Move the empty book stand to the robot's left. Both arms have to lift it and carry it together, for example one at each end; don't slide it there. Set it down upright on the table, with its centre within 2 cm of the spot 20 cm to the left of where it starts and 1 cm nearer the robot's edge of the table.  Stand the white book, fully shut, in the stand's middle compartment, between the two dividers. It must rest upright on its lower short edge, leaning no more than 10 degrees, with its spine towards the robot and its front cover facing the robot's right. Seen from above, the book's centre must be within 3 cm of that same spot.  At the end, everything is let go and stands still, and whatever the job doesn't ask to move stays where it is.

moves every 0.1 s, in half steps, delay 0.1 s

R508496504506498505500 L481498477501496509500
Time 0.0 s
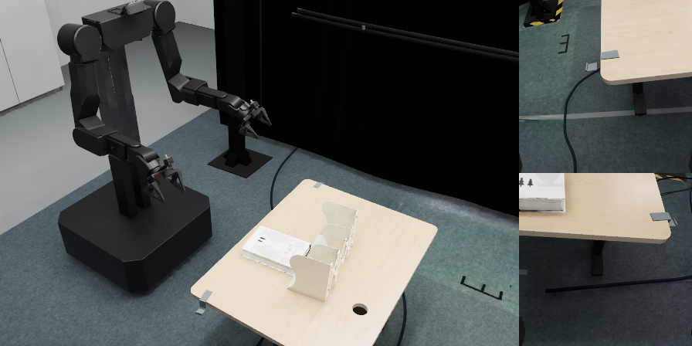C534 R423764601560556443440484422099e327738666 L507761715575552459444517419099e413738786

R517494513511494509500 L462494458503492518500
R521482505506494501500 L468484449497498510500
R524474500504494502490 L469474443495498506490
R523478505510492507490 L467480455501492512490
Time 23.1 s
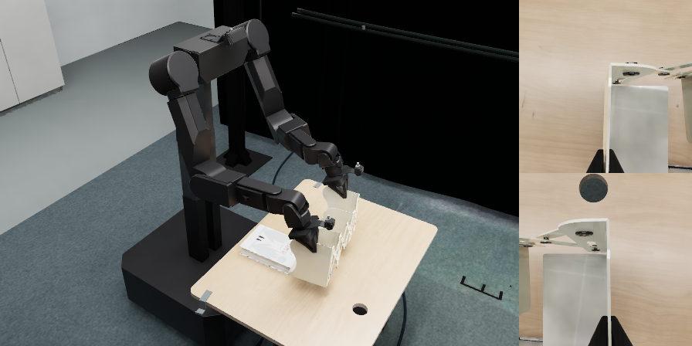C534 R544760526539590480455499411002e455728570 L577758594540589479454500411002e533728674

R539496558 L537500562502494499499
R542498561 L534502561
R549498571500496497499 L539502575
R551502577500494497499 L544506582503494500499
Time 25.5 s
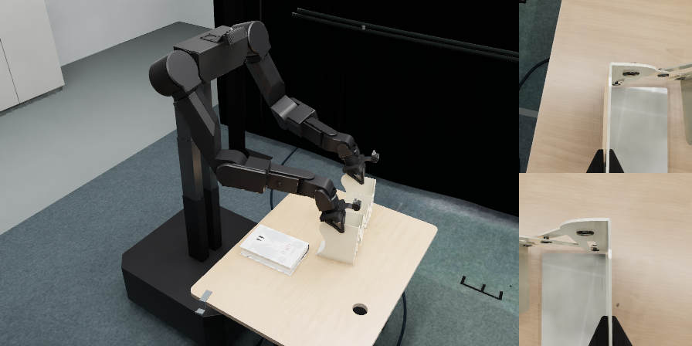C534 R571777565541589482461500408001e474725582 L601775635543588481460500409002e537728706

R497522510 L495528513504496505499
R495520511 L496526515504498505499
R495518511e501496494 L495524513502498506499
R494520512e501498494 L495522513502498506499
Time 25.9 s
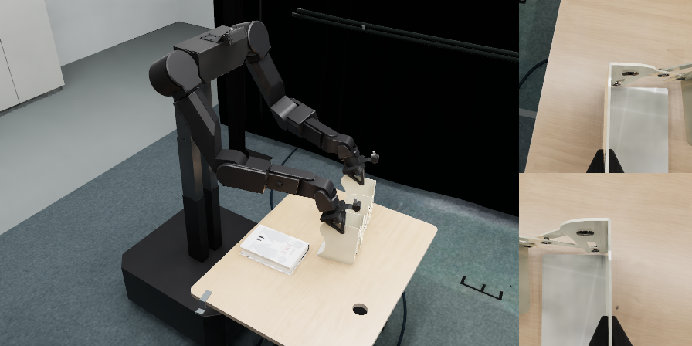C534 R572777565543589482460501408002e475725582 L602776635544588481460500408002e536728706

R491518509 L492522513502498506499
R490520510 L491522511504498505499
R490520510 L491522511502498506499
R490520510 L491522511502498506499
R491520509 L492522513504498505499
R490520510 L491522511504498505499
R491518509 L492522513504498505499
R491518509 L491522511503498508499
R491518509 L492522513502498506499
R491518509 L492522513504498505499
R491518509500500503540 L491522511504498505540
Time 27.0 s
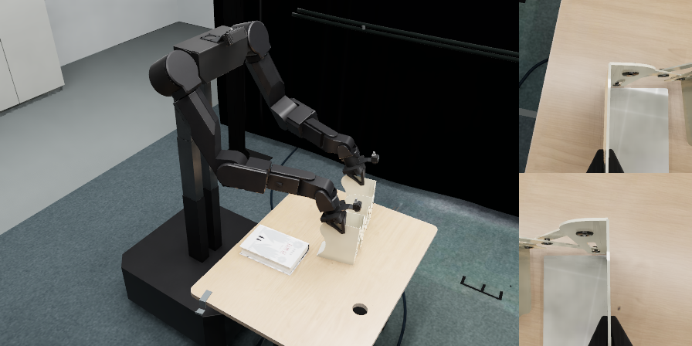C534 R572777565542589482461500408001e475724581 L602776635544588481460500408002e536728706

R491516509501500504540 L491522511502498506540
R492516513502498503534 L488522511503500508533
R494514512502498503513 L487524509505500506513
R491514511 L486524508505500506500
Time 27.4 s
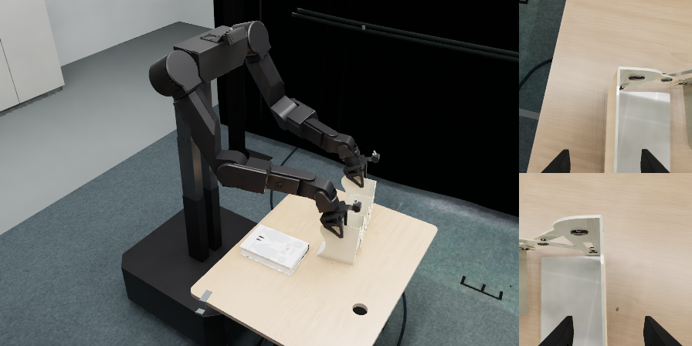C534 R572777564542589481460500408044e475724581 L602775635545587481461500408044e536728706

R494512512 L486524508503500508500
R494510512 L486524508503500508500
R494512512 L486524508505500506500
R483478517501494502500 L477496512503500508500
R469444522501490502500 L466470515500502510500
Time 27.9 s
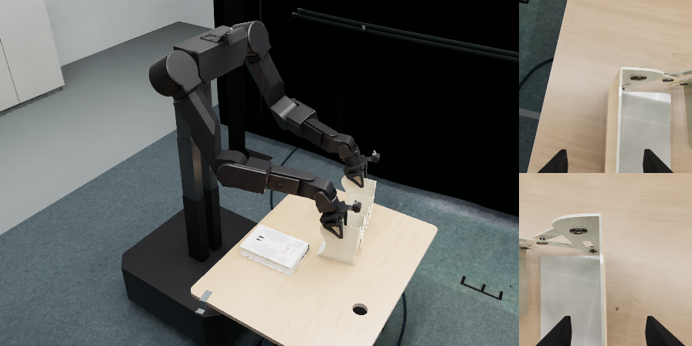C534 R571777565539590483460500408044e473725580 L601775636543589482463499407044e536728708

R462420515498482494500 L456444517495504506500
R446434517499478496500 L450442533493502507500
R435468505500474497510 L437462536490502510507
R436492499502468496510 L426480531487502512507
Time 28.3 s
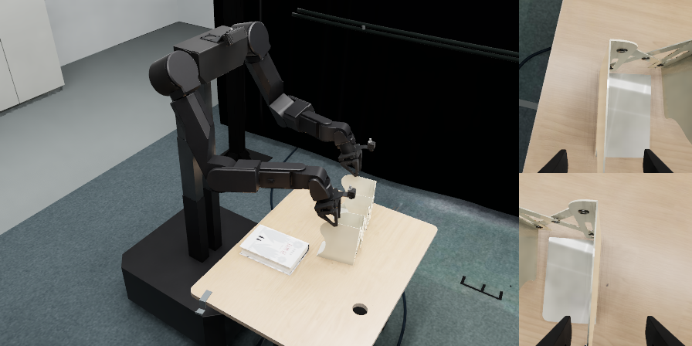C534 R564762564545589488474500403048e464727575 L594761639541588475462492408047e533728714

R442510495500476500506 L431500527489502513500
R441516493501476502507 L432504532489504513507
R442516502506470501507e438494461 L428504534486502515507
R440516489501476502500 L431506537488502514500
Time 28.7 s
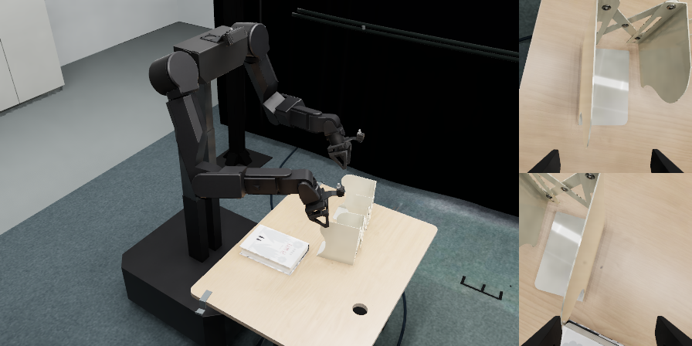C534 R555761561548588498493501400058e453726566 L582758643535587465463479410056e524730722

R433530486498472504508 L428514537484502516507
R432540502503462500507 L428514540481502518506
R446538504502476503500 L448520535491502514500
R441544490500480507508 L458528535489502515507
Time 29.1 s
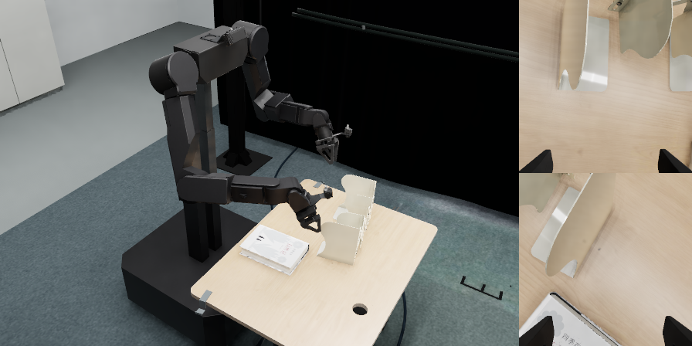C534 R545763555549587505512499401065e443722557 L570758649527585454465464413062e512730732

R441546503502466503507 L457530533478502518507
R423558486502462506510 L445548554479500522510
R416562469501464509507 L441552552479500525507
R422558474501466509511 L450550551480498524509
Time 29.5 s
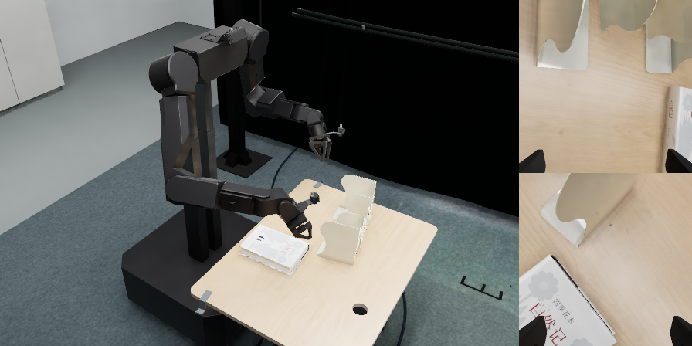C534 R534770555547586520539500408077e437717550 L563759653519575436467444424074e501728740

R435546475499464506508 L447558553480498527507
R437546471497464502510 L443562554479498530510
R436552470498466504507 L443564554479498530507
R435566475500466507508 L445562550480498527509
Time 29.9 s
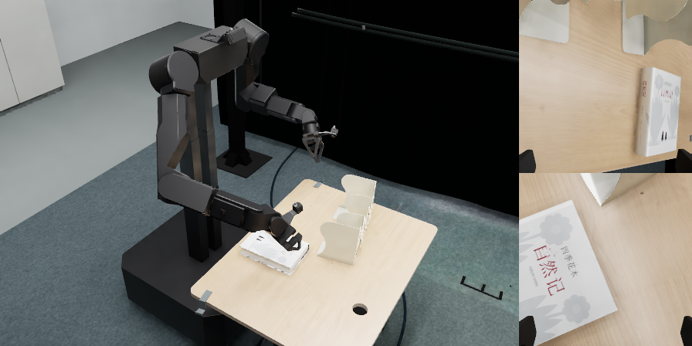C534 R523777551542585533563499422089e435710544 L555763660510562422473426438085e491725746

R446568480500468507505 L448562547483496527507
R461554486500480507500 L456554539489496523500
R466548490499484506505 L462548532492498520506
R465546493499480506505 L463538527490500520506
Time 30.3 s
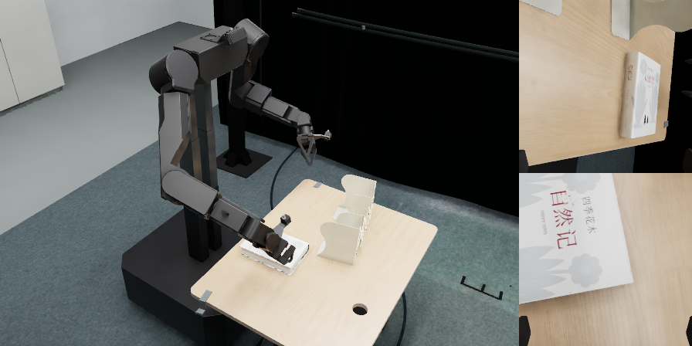C534 R517786548536584540576498436095e439705540 L550767665505552415480417448094e485723749

R467544495499484508500 L464542528491498519500
R477536495497488507500 L465542527494498519500
R480530502501488504500 L468540523497498517500
R485524506501492504500 L473532517498498514500
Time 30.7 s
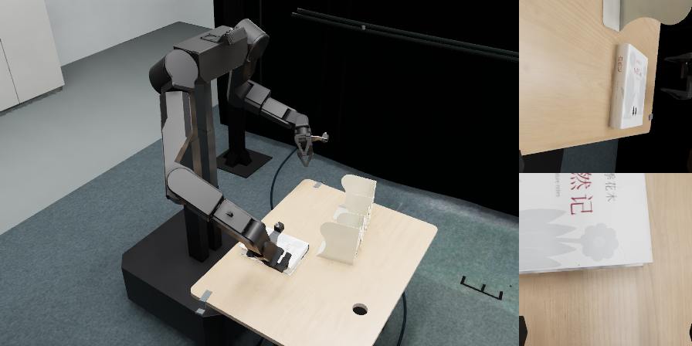C534 R512792545531585543582499443097e442703539 L548770668502548412484413453097e483722750

R490520507500494503500 L473528517497498512500
R491520511501492502500 L473528517497498512500
R488522511501490504500 L471532518498498514500
R491524509500490503500 L473530517498498514500
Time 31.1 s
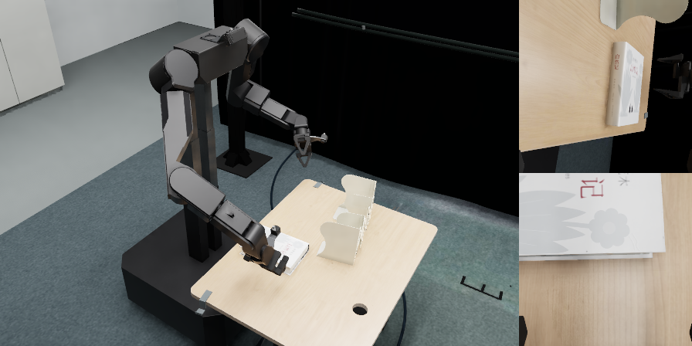C534 R509794544529585544584499446097e444702538 L546770669502545411485412455097e483722750

R495522511500490503500 L473530517498498514500
R495518514501494504500 L474528516499500513500
R498512514 L475528513501498512500
R501508514 L478524511501498509500
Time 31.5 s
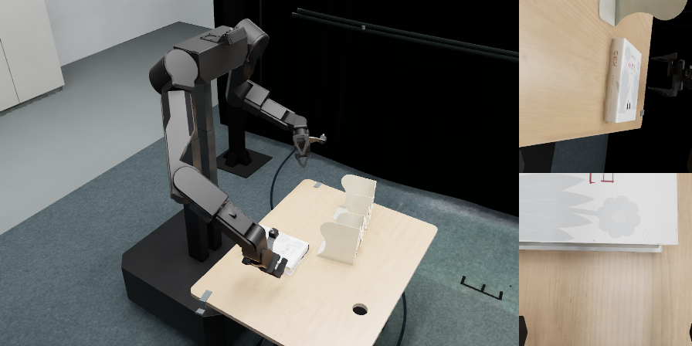C534 R509796543528585544586499449097e446702538 L546771670501544410487411457097e482722750

R501508514 L478524511501500509500
R501508514 L480522510500500510500
R501508514 L480522510501498509500
R501508514 L481522511501498509500
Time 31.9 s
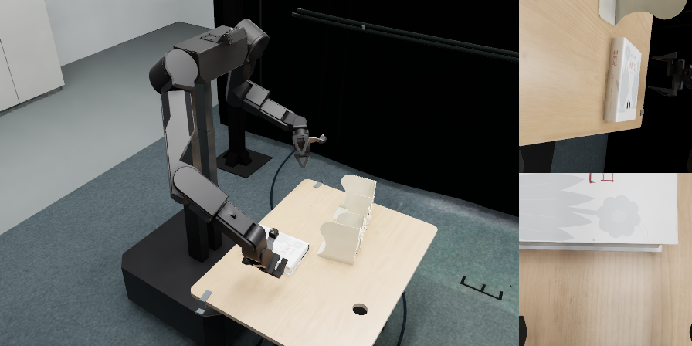C534 R509796544528585544586499449097e446702538 L545771670501543410487411457097e482722750

R501508514 L480522510501500509500
R501508514 L478522511501500509500
R501508514 L480522510501500509500
R499508513 L480522510501500509500
R499506508 L480522510501498509500
R495504504 L480522510501498509500
R495504504 L478522511500500510500
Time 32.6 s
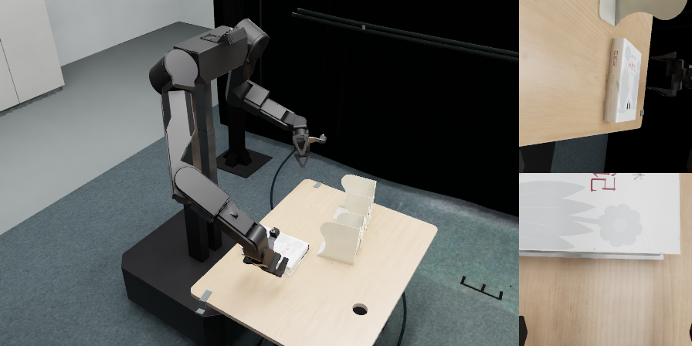C534 R510796545527585545586499449097e447702539 L545771670501543410487411457097e482722750

R495504504 L480522510501500509500
R495504504 L480524510501498509500
R495504504 L480522510501500509500
R495504504 L478522511503500510500
R497504502 L480522510501498509500
R497504502 L480520510501500509500
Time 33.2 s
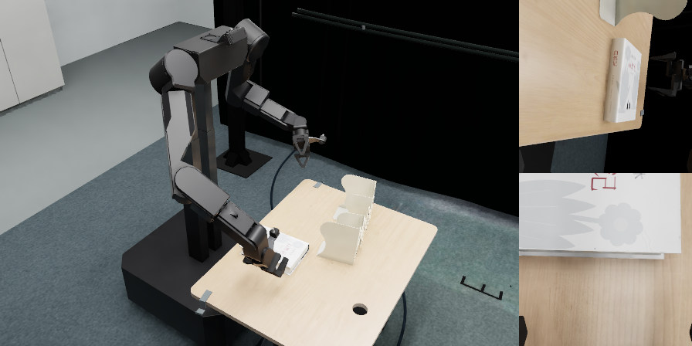C534 R509796545527585545586499449097e447703539 L545771670501543410487411457097e482722750

R495504504 L480522510501500509500
R498502504 L480520510501500509500
R498502504 L480520510500500510500
R497526520492502506500 L473524507499500508500
R493550535481506511500 L469530505500498510500
R504550556489506508500 L464536504499498513500
R506548570495502506500 L462536505499498513500
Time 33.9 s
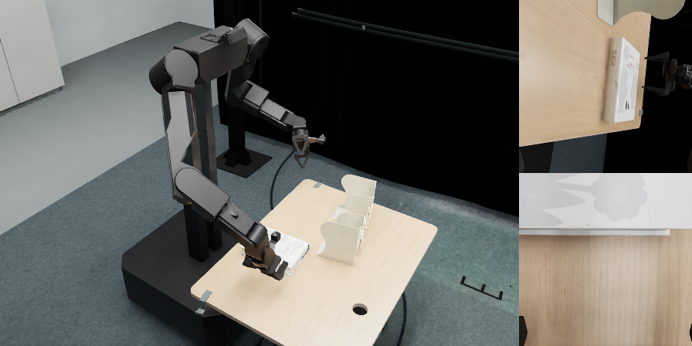C534 R508804546520593532585499447097e448705541 L544771669501542409487410458097e481722749

R523524555498498501500 L460538506501500512500
R529508551503494498500 L456536504498500511500
R534504547502482499500 L454540504499500513500
R546500551503472500500 L452542502499500513500
